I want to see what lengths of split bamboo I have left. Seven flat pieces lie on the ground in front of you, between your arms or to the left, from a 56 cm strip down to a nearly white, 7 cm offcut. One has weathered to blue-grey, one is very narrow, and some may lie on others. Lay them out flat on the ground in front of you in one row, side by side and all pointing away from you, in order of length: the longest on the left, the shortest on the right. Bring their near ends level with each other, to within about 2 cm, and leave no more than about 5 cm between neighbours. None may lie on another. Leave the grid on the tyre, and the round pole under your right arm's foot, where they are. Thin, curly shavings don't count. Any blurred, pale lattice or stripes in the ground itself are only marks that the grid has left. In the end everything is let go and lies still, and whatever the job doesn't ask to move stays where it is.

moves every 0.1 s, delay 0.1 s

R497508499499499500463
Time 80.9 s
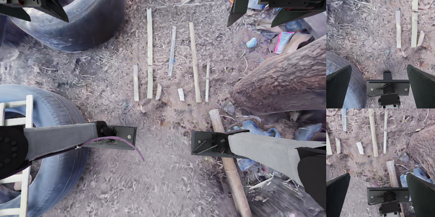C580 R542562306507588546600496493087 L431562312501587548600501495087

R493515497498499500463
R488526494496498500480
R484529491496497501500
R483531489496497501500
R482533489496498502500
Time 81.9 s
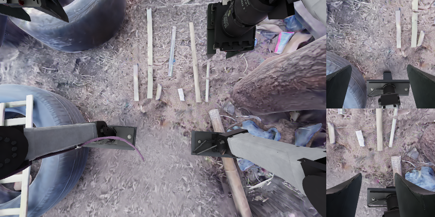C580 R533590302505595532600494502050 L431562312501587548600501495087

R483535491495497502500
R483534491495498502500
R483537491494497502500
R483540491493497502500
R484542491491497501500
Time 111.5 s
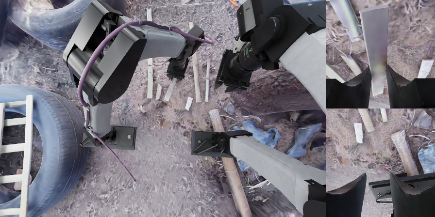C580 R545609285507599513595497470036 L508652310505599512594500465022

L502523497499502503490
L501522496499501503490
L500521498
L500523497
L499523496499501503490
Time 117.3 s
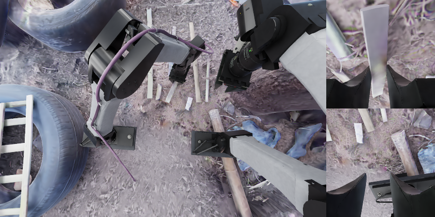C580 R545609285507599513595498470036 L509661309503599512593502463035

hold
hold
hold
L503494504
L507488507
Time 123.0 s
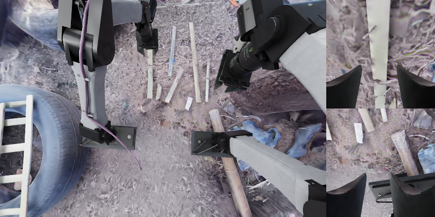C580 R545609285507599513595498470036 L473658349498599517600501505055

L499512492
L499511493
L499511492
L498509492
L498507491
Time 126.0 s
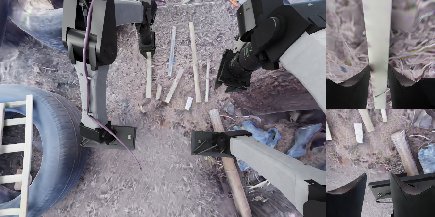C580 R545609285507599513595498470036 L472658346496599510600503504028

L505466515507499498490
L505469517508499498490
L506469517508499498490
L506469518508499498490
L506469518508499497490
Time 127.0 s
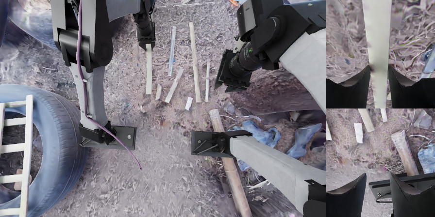C580 R545609285507599513595498470036 L474649350498599516600501505028

L499505498
L499505498
L499505498
L499505498
L499504498
L499504498
L499504498
L499504498
L499504498
L499504498
L500504498
L500504498
L500504498
L500504498
L500503498
L500502499
hold
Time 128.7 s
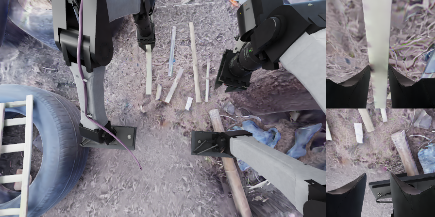C580 R545609285507599513595498470036 L473649350498599515600501505028

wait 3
L502499502500503500490
L503498504500506500490
L506497508501511500490
L508495514502515500490
L511495517502518499490
L513496517502520499490
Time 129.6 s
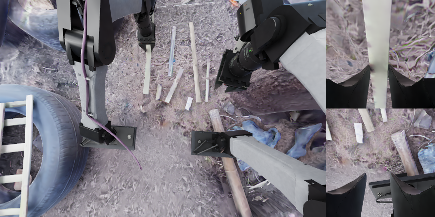C580 R545609285507599513595498470036 L473650352498599513600502496028

L513501516502521499490
L513504515502521499490
L513509513502520499490
L513512511502519499490
L513513509502516499490
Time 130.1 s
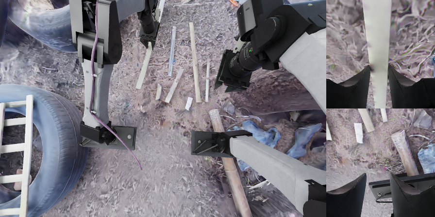C580 R545609285507599513595498470036 L475654357502599513597501476028

L514512509502514499490
L514510509503511499490
L514504508504509498490
L513501507504507498490
L513501506503506498490
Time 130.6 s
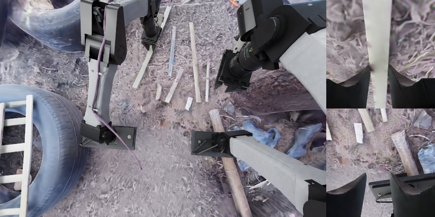C580 R545609285507599513595498470036 L475660358503599512594501467028

L512504504502505499490
L512505505502505499490
L512505505503505499490
L512505505503505499490
L512503504502505499490
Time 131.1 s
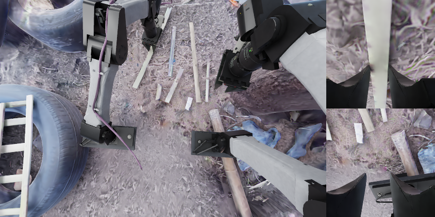C580 R545609285507599513595498470036 L475662359503599512594501466028

L511502503502504499490
L511502503502504499490
L511502503502504499490
L511502503502504499490
L511502503502504499490
L511502503502504499490
L511502503502504499490
L510499503502504499490
L510497503502504499490
L510497503502504499490
L511497503502504499490
L511497503502504499490
L510497503502502498490
L509497503502502498490
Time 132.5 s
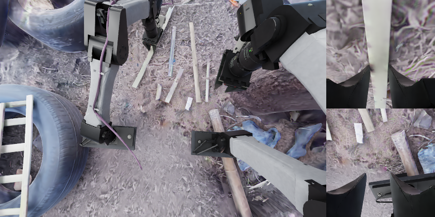C580 R545609285507599513595498470036 L476662359503599513593502463028

L509498503502502498490
L509498502
L508497502
L508498502
L508498502
L507498502
L512498502
L517498503501502498490
L517498503501502498506
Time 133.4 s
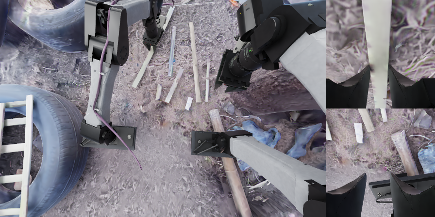C580 R545609285507599513595498470036 L478662360503599514592503461028

L510498500
L499499498
L492500499498497500500
L490500500499496500500
L490499500499496501514
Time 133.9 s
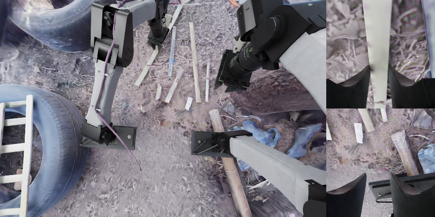C580 R545609285507599513595498470036 L483662360506599515590501457028

L491500499499496501513
L493500499499497501509
L493500499
L493499499
L494500499
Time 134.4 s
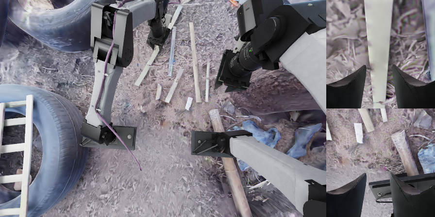C580 R545609285507599513595498470036 L483662360506599515591501459041

L497494503
L501488507
R492504502500500500515 L503480510
R485507504500500499515 L502479508
R474514506499499499509 L499473502
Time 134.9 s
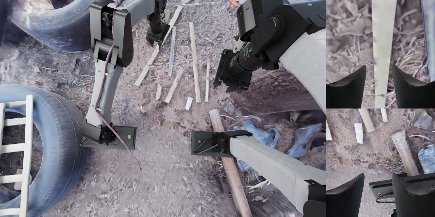C580 R543609286506599514596498471051 L483657361506599514592501460041

R467520506 L497463500
R476517503497501498500 L499465505503500499500
R477519502497502497500 L498455507506499498500
R474521505498502496500 L496444506508499498500
R469524506498501496500 L495437503508499498500
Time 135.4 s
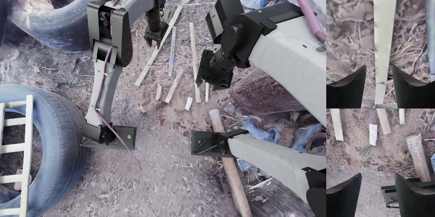C580 R530615289505599513597498475052 L481650359504599510592500461041

R468525506498502496500 L490438497506498498500
R468523508499502496500 L487445491505497499500
R466523510500501496500 L484451487503497499500
R477513510501502497500 L489464490502498500500
R476514510502501498500 L488464489503498499500
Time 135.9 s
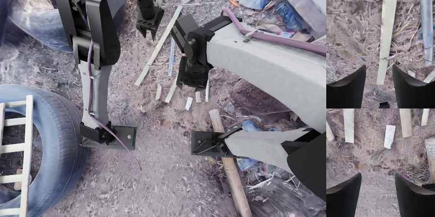C580 R517625290508599508597494478052 L476632356505599514593500464041

R472517512502501498500 L484463485503497499500
R465523513501499497500 L480457481504497499500
R477516509501500497500 L486463489505498499500
R477517509501500497500 L485465487505497499500
R473519512502500497500 L482469480503497500500
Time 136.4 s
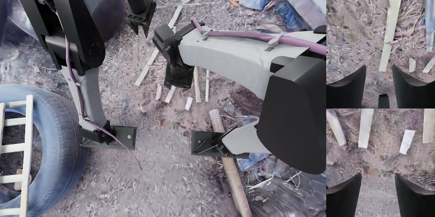C580 R508632293509599508598493479052 L470621350505599516595500468041

R466526513502499497500 L476468476503496500500
R478520507501499497500 L483471486505497499500
R480518507501500497500 L481472484505497499500
R478520510502499497500 L479475479505496499500
R473525510502498497500 L474475475504495499500
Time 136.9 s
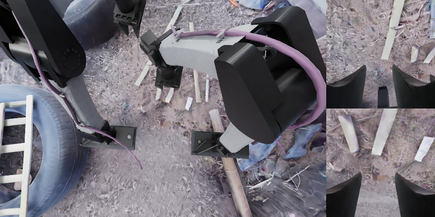C580 R497640296510599508598492482052 L461614341504599516596500473041

R477526507501498496500 L471474474506495499500
R480523506501499497500 L471477474506495499500
R482521508501499497500 L472481472505496499500
R486518506502499497500 L471486472505496500500
R488516505502499497500 L471490471505497500500
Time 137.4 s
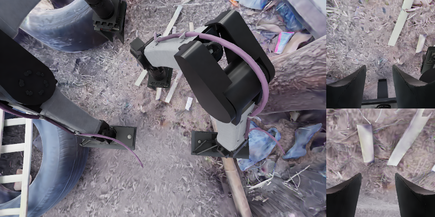C580 R489649298512599507598489485052 L449607330503598520599501484041

R491513503502499498500 L471491471505497500500
R493510504 L471492471505498500500
R496507503 L473494474505499499500
R496505503 L478495477504500499500
R496505503 L487497485503501500500
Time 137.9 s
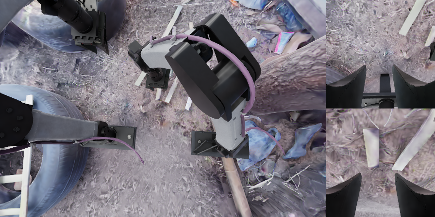C580 R488652298512599507598489486052 L436605318501597524600501493041

R497505502 L491497488503502500500
R499504501 L491498489503502500500
R500502501 L489497488503502500500
R499501502 L491496490504502500500
L494497492504502500500
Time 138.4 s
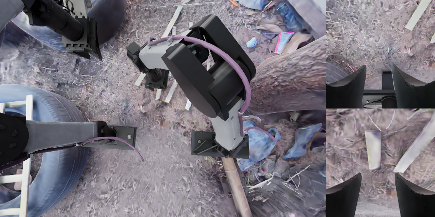C580 R487653298513599508598488486052 L431605313500597525600501496041

L495498493503503500500
L495498493503503500500
L495498493503502500500
L495497493503502500500
L497497496503503500500
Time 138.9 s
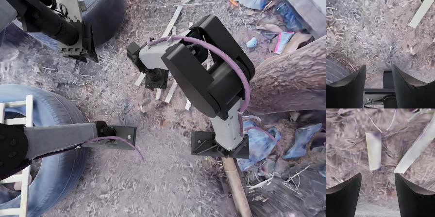C580 R487653299514599509598488485052 L429605310500597526600500497041

L499498498502503500500
L501498499502503500500
L502499499502503500500
L501498499502503500500
L501498499502503500500
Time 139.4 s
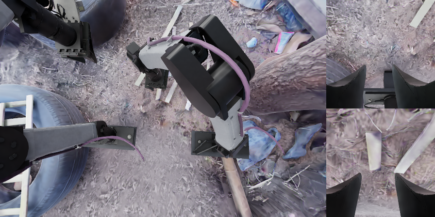C580 R487653299514599509598488485052 L428605310500596527600500497041

L501498499502503500500
hold
hold
hold
hold
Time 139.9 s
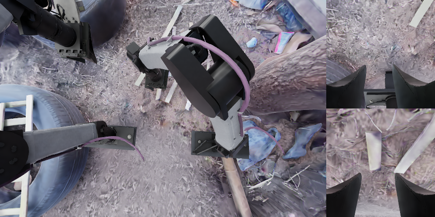C580 R487653299514599509598488485052 L428604310501596528600500494041

hold
R499508499
R498517499
R501516497
R503516495
R503514496
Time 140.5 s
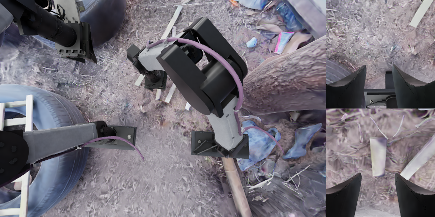C580 R485657300512599510598489486052 L428604310501596528600500494041

R505516494
R506512493
R507511492497501498500
R507511492
R507513493
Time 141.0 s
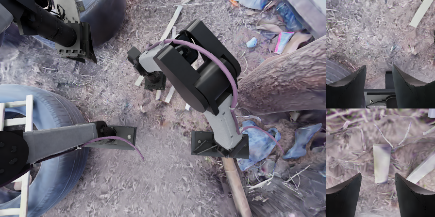C580 R485661300512599510598489486052 L428604310501596528600500494041

R507511493
R507511493
R507513494
R507513494
R508512495
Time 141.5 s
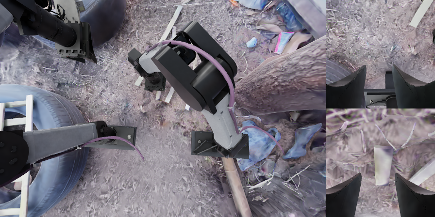C580 R484663299511599509599490486052 L428604310501596528600500494041

R510510496
R510509497
R510509497
R510508498500501497500
R510507498500501497500
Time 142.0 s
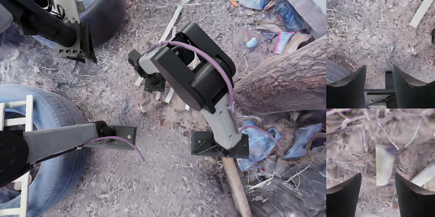C580 R484663298510599508599491487052 L428604310501596528600500494041

R511507498500501497500
R511507498500501497500
R510505500501501497500
R509504501501501497500
R507503501501501497500
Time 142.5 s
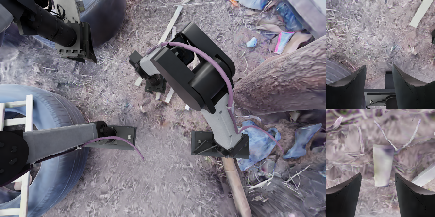C580 R485665297511599508599490487052 L428604310501596528600500494041

R507501501501501498494
R509499502501501498494
R508499501501501498460
R506497502500501499460
R504496501500500499470
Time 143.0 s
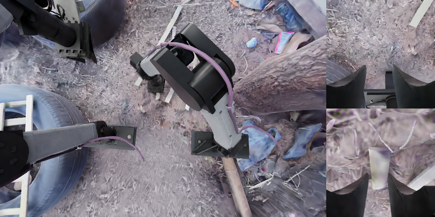C580 R485665298511599509598490486024 L428604310501596528600500494041

R505496501499500499476
R505496501499500499476
R505496501499500499476
R501490504
R495483506
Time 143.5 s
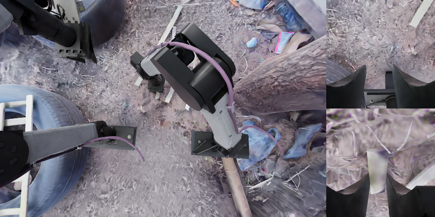C580 R488665298515599508598486485024 L428604310501596528600500494041

R486472508501499503490
R481463510502499505490
R482458508503499506490
R479453510504499508490
R478459511505499509490
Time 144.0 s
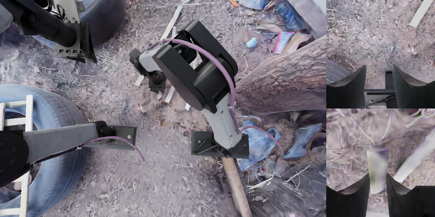C580 R489658297520598504597481485024 L428604310501596528600500494041

R479469511505499509490
R482478507504499507490
R484481505503499506490
R484481506503499507490
R484481507503499507490
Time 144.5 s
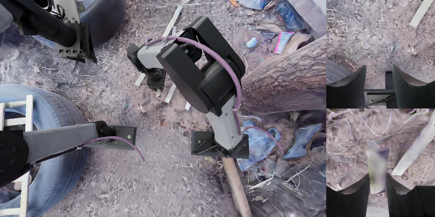C580 R488655299518598506597483485024 L428604310501596528600500494041

R485483506503499507490
R488488502501499505490
R493495498499499503490
R496500496
R498501496
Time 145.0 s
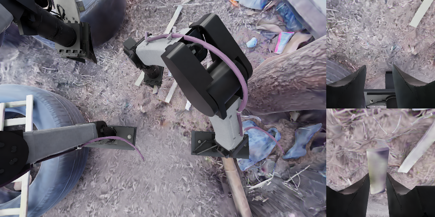C580 R484650301513599509598489484024 L428604310501596528600500494041

R499501497
R500501498
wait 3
R508499497499501500490
R515497495499503501490
R528496490497506502490
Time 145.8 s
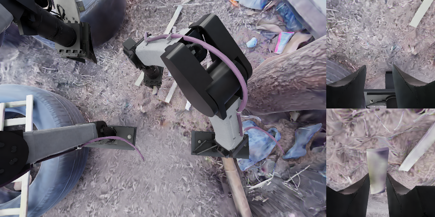C580 R485650299512599508598489485024 L428604310501596528600500494041

R537497487496509503490
R543501488496511504490
R545504486496511504490
R534505488496508503490
R532508488496507503490
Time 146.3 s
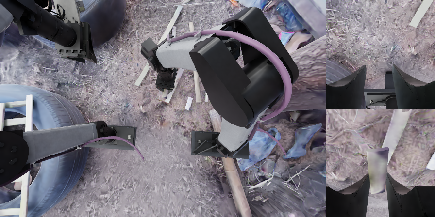C580 R500649294509600502596492474024 L428604310501596528600500494041

R533513488496508504490
R528511488496506502490
R526513488496506502490
R522515491498505503490
R520513490497504502490
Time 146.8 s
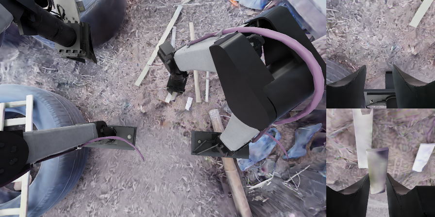C580 R508653291504600500595496468024 L428604310501596528600500494041

R519513491497504501490
R514514493498503501490
R514515492497503501490
R512512492497502500490
R512513491497502500490
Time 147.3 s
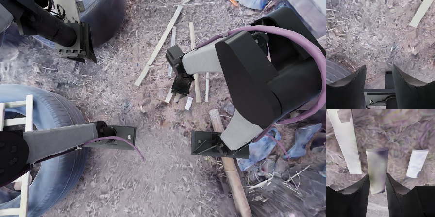C580 R512656291502600500594498465024 L428604310501596528600500494041

R511515491497502499490
R512517490496503499490
R512517490496502499490
R512519489495502498490
R512519488494502498490
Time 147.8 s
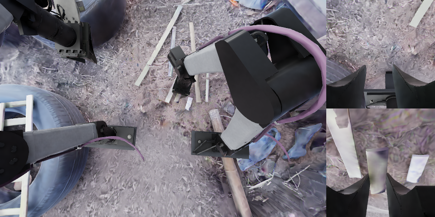C580 R513658291501600501594500465024 L428604310501596528600500494041

R511517489495502498490
R510514489495502498490
R510512489496502498490
R510512489496502498490
R510512489495502498490
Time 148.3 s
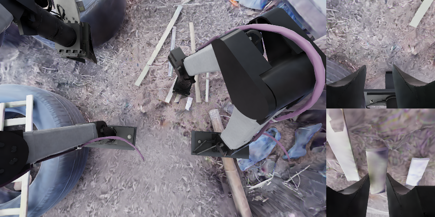C580 R513659291501600501594499465024 L428604310501596528600500494041

R510511490495502498490
R508509491496502498490
R505505495
R502502498
hold
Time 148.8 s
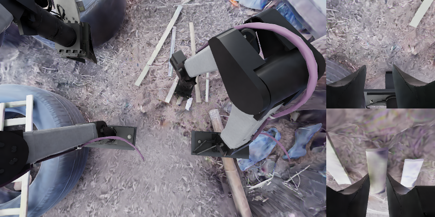C580 R515662289503600497593496463024 L428604310501596528600500494041

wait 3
R500500500500500500514
R500500500500500500514
R500500500500500500512
hold
hold
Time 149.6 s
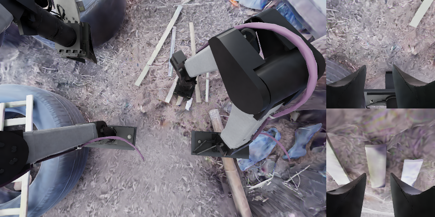C580 R515662289503600497593496463037 L428604310501596528600500494041

hold
R497494504
R494488508
R493480512
R492474515503500502500
R491466522505499502511
R489458530506497503511
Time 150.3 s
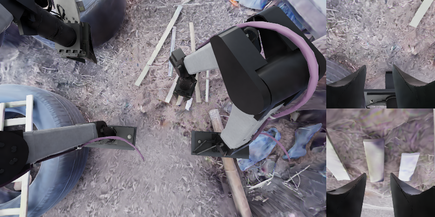C580 R516658288506599491593492464041 L428604310501596528600500494041

R485455547509495503506
R485456557509493503500
R486466558509492502500
R489479555508491501500
R493491545505491498500
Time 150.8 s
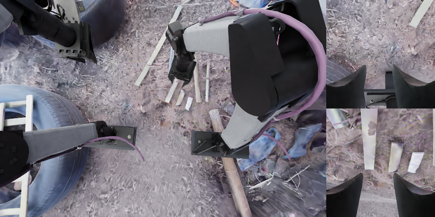C580 R509644307501600500595499468047 L428604310501596528600500494041

R496496543504491497500
R495495547505491498500
R495495547505491498500
R495496547505491498500
R495497547506491497500
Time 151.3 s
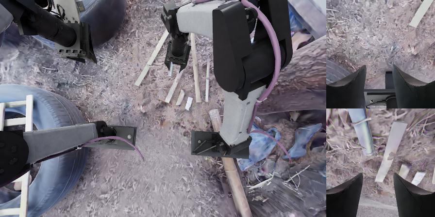C580 R506644324502600502597499477047 L428604310501596528600500494041

R496497542505492497500
R498499538505493497500
R498500534505493498500
R499500531504494498500
R500498520503495498500
